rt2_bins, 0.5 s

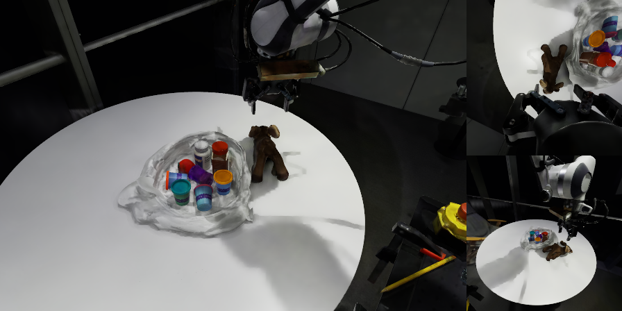R 628 -158 159, 1 0 -100, 66 75 0, 88. Camera 254 444 608, 49 -58 -65, -77 -64 0

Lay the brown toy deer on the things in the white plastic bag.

0 128 128 116 127 128 128 0
